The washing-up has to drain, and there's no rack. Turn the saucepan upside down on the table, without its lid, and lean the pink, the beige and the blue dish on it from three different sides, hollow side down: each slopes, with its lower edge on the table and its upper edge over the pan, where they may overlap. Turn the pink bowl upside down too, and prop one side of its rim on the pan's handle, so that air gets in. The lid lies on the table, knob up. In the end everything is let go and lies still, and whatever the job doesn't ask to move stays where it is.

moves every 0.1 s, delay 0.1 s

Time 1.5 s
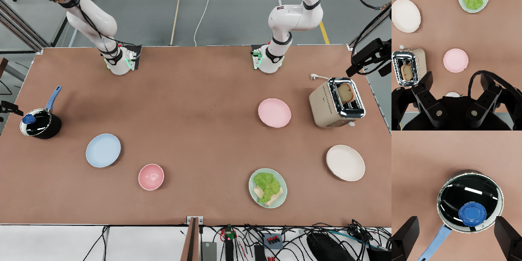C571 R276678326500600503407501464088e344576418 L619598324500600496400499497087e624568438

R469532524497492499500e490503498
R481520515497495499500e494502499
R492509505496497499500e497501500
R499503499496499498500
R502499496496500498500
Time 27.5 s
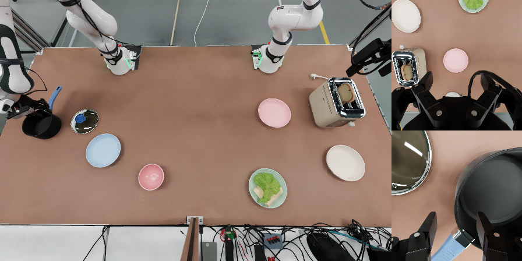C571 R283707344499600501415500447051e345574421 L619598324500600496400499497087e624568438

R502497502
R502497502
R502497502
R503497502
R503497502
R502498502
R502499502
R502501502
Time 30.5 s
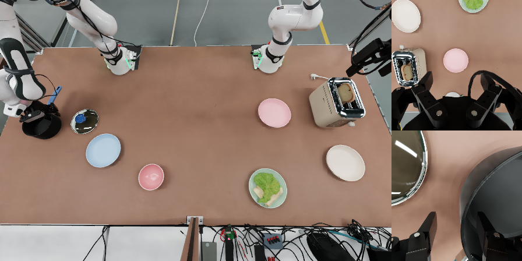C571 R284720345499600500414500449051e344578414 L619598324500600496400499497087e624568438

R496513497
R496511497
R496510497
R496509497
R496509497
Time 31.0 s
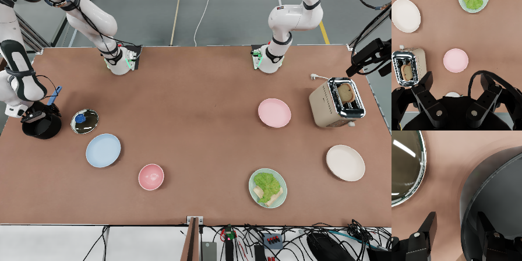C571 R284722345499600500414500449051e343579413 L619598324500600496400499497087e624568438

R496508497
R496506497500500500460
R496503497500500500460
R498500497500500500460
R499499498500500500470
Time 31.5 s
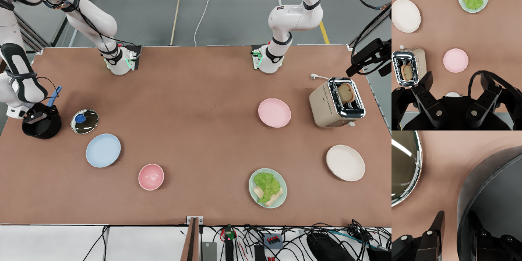C571 R283724345500600500414500449023e342580411 L619598324500600496400499497087e624568438

R501498500500500500485
R502498501500500499493
R502498501500500499493
R502498501500500499493
R502498501
R502498501
R502498501
R502498501
R501498501
R501498501
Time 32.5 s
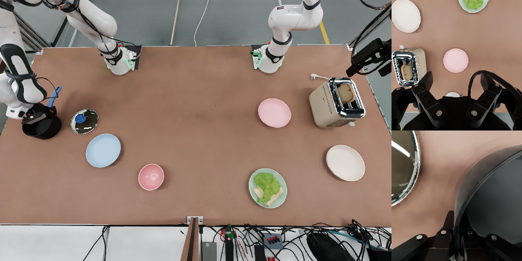C571 R283724345500600500414500449008e342580411 L619598324500600496400499497087e624568438

R501474500
R501451500
R500428500
R497412501
R495430504500501504493
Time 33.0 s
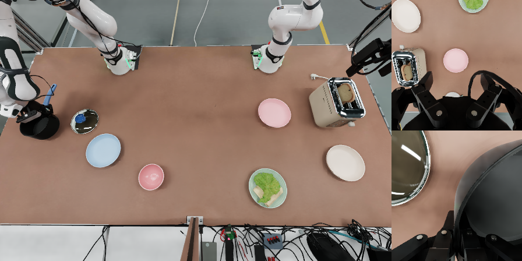C571 R284715344504600500415503447008e343578416 L619598324500600496400499497087e624568438

R495454506500502504493
R495480507501502505493
R494496507502502505493
R494502507503502505493
R493501506503502505493
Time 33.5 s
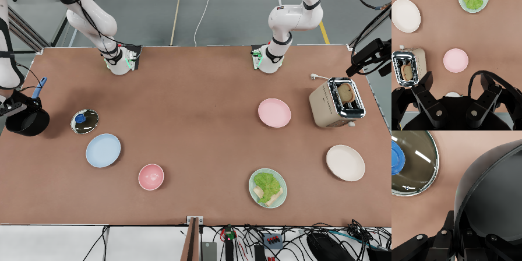C571 R285700344504600498415503447008e346573426 L619598324500600496400499497087e624568438

R493499503502502505493
R494498500500501503493
R496498499
R497498499
hold
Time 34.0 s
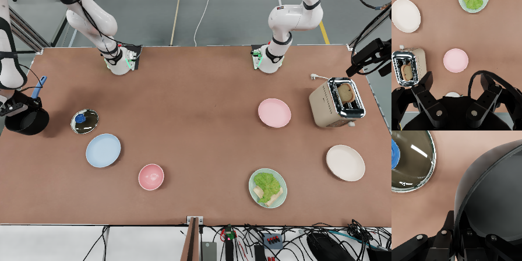C571 R283700345501600500414501449008e346573426 L619598324500600496400499497087e624568438

hold
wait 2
R515495497500500499493 L488509499500497502500
R528491494499500497493 L476518499501493504500
R541487491498501495493 L464527498501490506500
R539487492499501495493 L466526498501491505500
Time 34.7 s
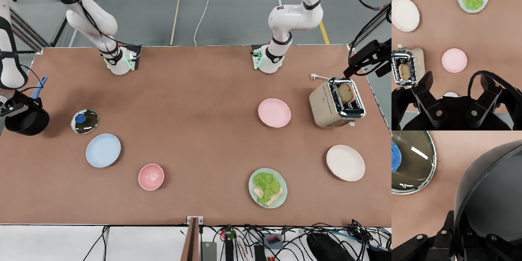C571 R285700343501600500414500449008e347572426 L616600324498600496400498494087e623568438

R544485493499501493493 L464528499502491506500
R546485493499501492493 L463529500502490507500
R550485492499502491493 L459530500502488508500
R544487493499502491493 L466526500502490507500
R547487492499503490493 L465527500503489507495
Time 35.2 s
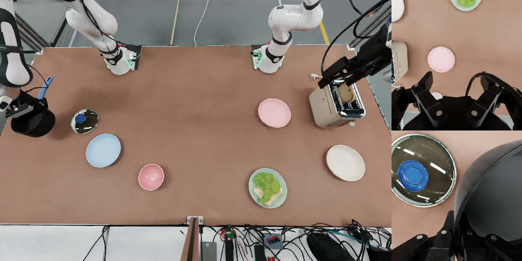C571 R299696340504600499414503449008e350571430 L603609322492600499402492483087e622568438

R549487491499503490493 L464527500503488507495
R553486490499503489493 L460529499504487508495
R547488491499503490493 L466525499504490507500
R548487491500503490493 L464526498505489507500
R550487491500503489493 L463527497505488508500
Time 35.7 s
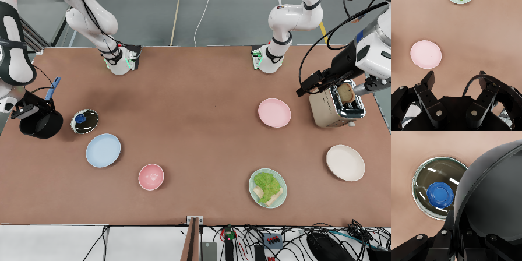C571 R313692337511599499414509450008e352570433 L591618322485599502406486470082e621568437

R554486490501503488493 L458529497506487509500
R547487491501503489493 L465525498505489507500
R548486490501503489493 L465525498506488507500
R549485488501504489493 L463525498506487508500
R554484486502504488493 L458527497507486509500
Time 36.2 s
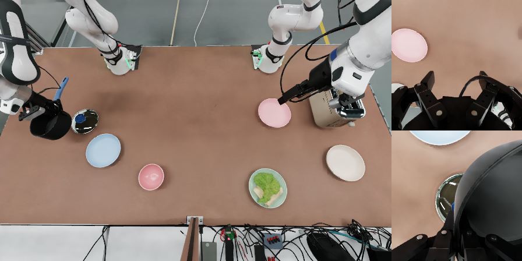C571 R327690335519598500414517453008e354569435 L578627321476597506412481457082e620569434

R545485487502504489493 L466523498506489507500
R547484486502504489493 L466524498507488507495
R549484486502504488493 L464524497508487508495
R554483485503504487493 L460525497509486509495
R546485486503503488493 L468521497507489507500
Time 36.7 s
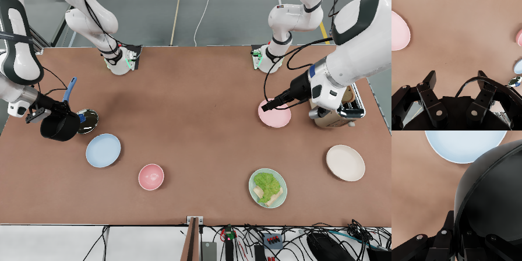C571 R341687333527596502413525456008e355569435 L566636320467594510421478444077e619570429

R547485485503504488493 L468522497508488507500
R549486484504505487493 L466521497508487507500
R554486483505505487493 L462523497509486508500
R545489484504504488493 L469519498508489506500
R547490483505504488493 L469520497508489506500
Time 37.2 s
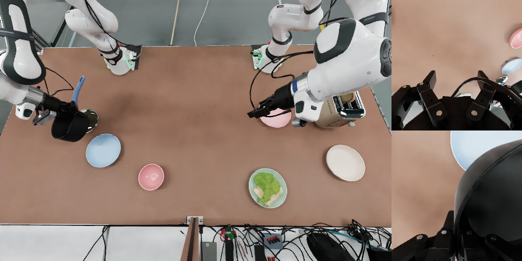C571 R356683330535593504414534461008e357569434 L554643319458590514431478431077e617572424

R549491482506504487493 L468520497509487506500
R554490480507505486493 L464521496510486507500
R546492481505504488493 L471517497508488506500
R548491480506504487493 L470518497509488506500
R550490481506505486493 L469518496509487506500
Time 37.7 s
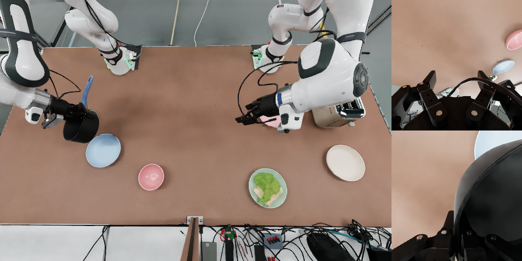C571 R370680327543590507416543467008e358570431 L543650318450585517441481421077e615575419

R556489480507506485493 L466519496510486507500
R547490482506505487493 L472516497508489506500
R549490481507505487493 L472518497509488506494
R551490481507505486493 L471518497510487506494
R556488480508506484493 L467519496511486506494
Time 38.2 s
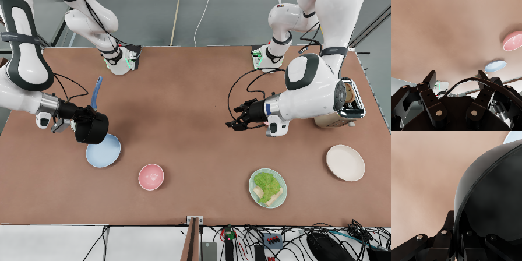C571 R384678324552585509419553474008e360571427 L533656317442579519453487413074e613578414

R548490482507505486493 L473516497509489505500
R549490482507505486493 L472516497510488505500
R552490481508506485493 L471516495510487505500
R557488480509507484493 L468517494511486506500
R548489482508505486493 L474514495509489505500
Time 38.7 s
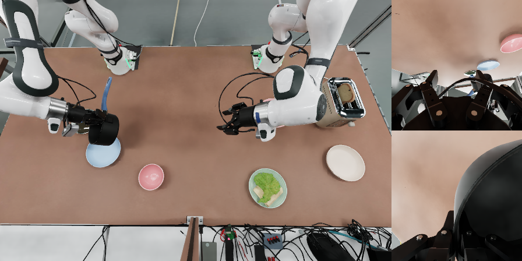C571 R399677321562578511424562483008e361572423 L524663316435573520466495406071e611581410

R550490482508505485493 L482509496506492503500
R552489481508506484493 L490503496504495502500
R557488480509508483493 L494498496502496501500
R548489482508506485493 L495496496502496501500
R550489482508506485493 L495496496501497501500
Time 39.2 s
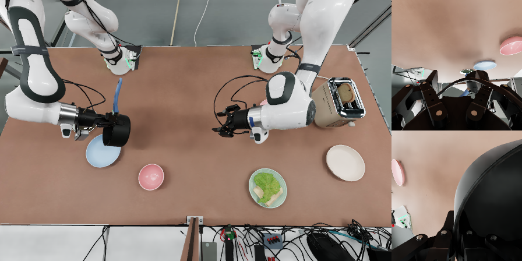C571 R413675318570570512430571494008e363575418 L519666316432571520471499404071e610582408

R552489481509507484493 L496496496501497502500
R558488480510508482493 L496497497
R549490482509507484493 L497499498
R550491482509507484493 L498500499
R551491480509509483493
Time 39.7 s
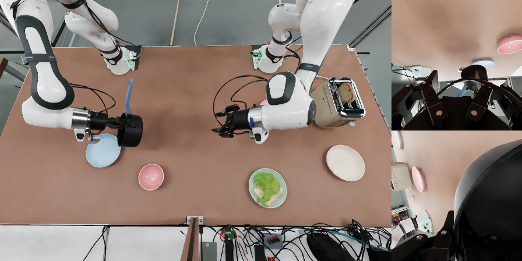C571 R428674315579560512439579505008e365577413 L518665315431569519474500404071e610582408

R556490478510510482493
R547491480508508485493
R548493480509509485493
R551492479509510484493
R555492478510511482493
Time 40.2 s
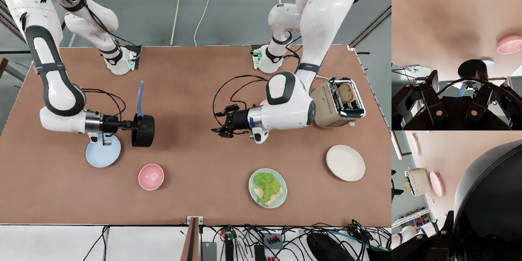C571 R443674313586549510450585517008e368580408 L518665315430569519474500403071e610582408

R559494478511512482493
R560495478512512481493
R558495478512512482493
R557496478512513481493
R557496478512513481493
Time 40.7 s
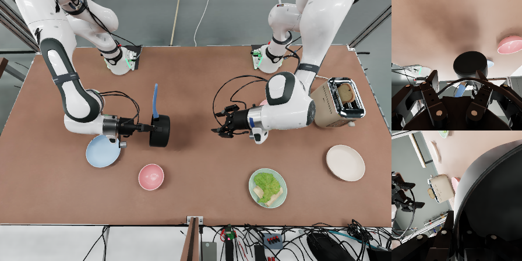C571 R461675311594535505466588533008e372584403 L518666315430569519474500403071e610583407

R554496479511513482493
R554497479512513482493
R554497479512514481493
R551497480511514482493
R552499480511514482493
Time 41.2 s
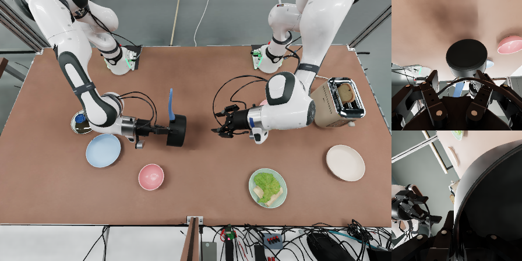C571 R479677309598520496484586548008e376589398 L518666315430569519474500403071e610583407

R552500481510514482493
R549500481509514482493
R548506481509514483493
R546512481509514483493
R543515480509514484493
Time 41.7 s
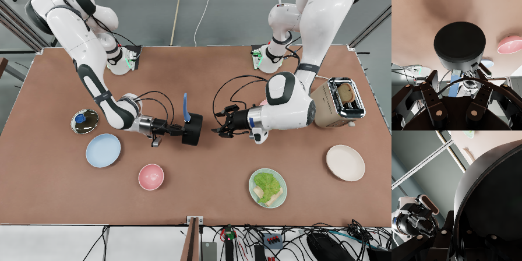C571 R495680309599508485503581559008e382595394 L518665315430569519474500403071e610583407

R531510480506512487493
R520513479504509489493
R511512478502508491493
R507511478502507492493
R506509480501507492493
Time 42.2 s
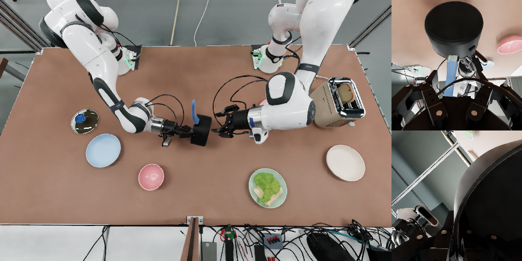C571 R504689309598502479512576564008e386603389 L518665315430569519474500403071e610583407

R507506481501507492493
R507503482501507492493
R507500483500506492493
R507499484500506492493
R507499484500506492493
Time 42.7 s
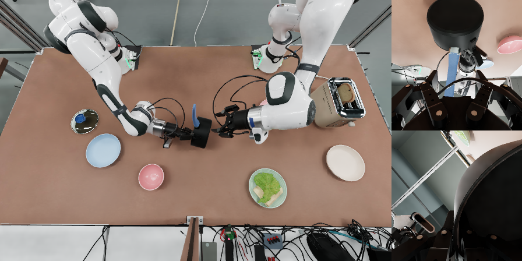C571 R504695308597503478513576564008e387607386 L518665315430569519474500403071e610583407

R507499485500506491493
R507497485500506491493
R506495485500506492493
R506495485501506492493
R505495486501506493493
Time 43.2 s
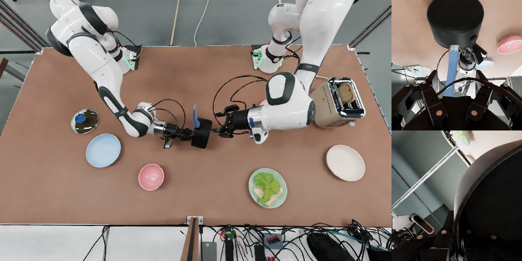C571 R504696308597501478514576564008e387609385 L518665315430569519474500403071e610583407

R505495486501506493493
R505495486501506493493
R505495487500505493493
R503495490500503495493
R501496492500502497493
R499496495
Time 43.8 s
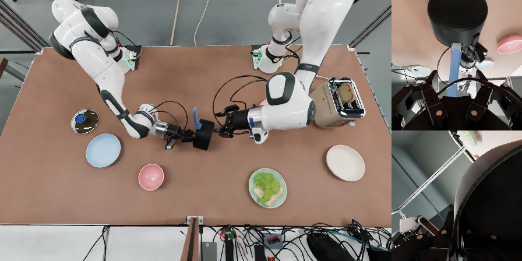C571 R506696305596496474520574564008e388612384 L518665315430569519474500403071e610583407

R498496498
R498497501
R498498502
R499499503
R499500503
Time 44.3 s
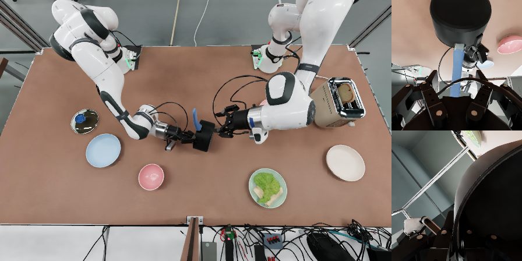C571 R506695304596495472522574563008e387612383 L518665315430569519474500403071e610583407

R499500504
R499500503
R499500503
R499500503
R499500503
R499500503
R499499502
R499499502
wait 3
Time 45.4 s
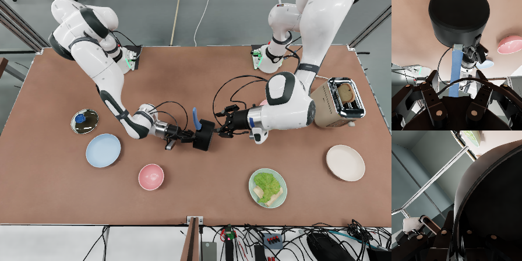C571 R506695305596495473522574563008e387612384 L518665315430569519474500403071e610583407

hold
R499501499
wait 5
L488508503
L476516507499500501500
L465524510498500501500
L471521508
L472522509498500500500
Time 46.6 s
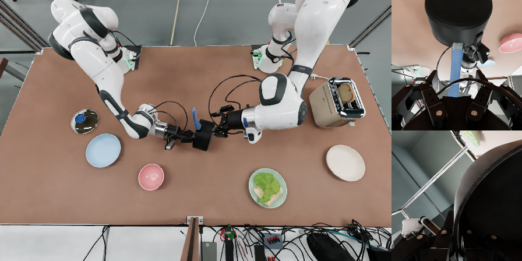C571 R506695305596496473521574563008e387612384 L512669316430569519473499404071e608584406

L477519508497500500500
L479516507
L481515507
L484513507498499501500
L487511506
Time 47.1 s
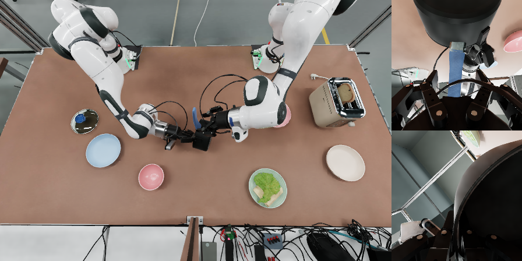C571 R506695305596496473521574563008e387612384 L502675319429569518473497404071e604586404

L492509504
L494508504499499500493
L495507504499499500493
L494506504498500500494
L495505504
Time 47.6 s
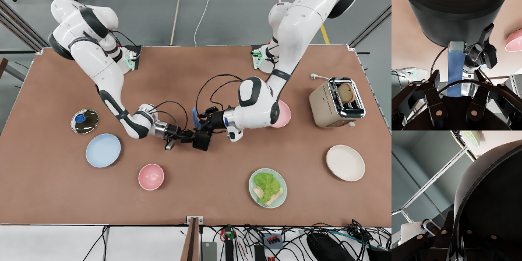C571 R506695305596496473521574563008e387612384 L498678320428568517473496404065e602588403

L495505504499500500495
L495506504499499500495
L496505503499499500490
L497504502499499499495
L499503502499499499495
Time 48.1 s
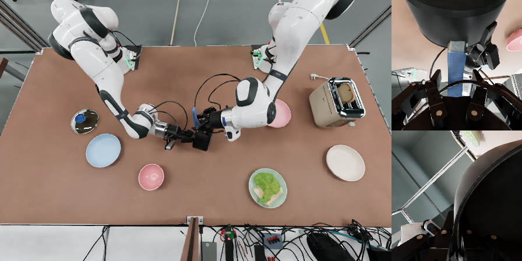C571 R506695305596496473521574563008e387612384 L496680320428568517473495404057e601588403

L500501502
L501501501
L501501502
L501501502
L501501503
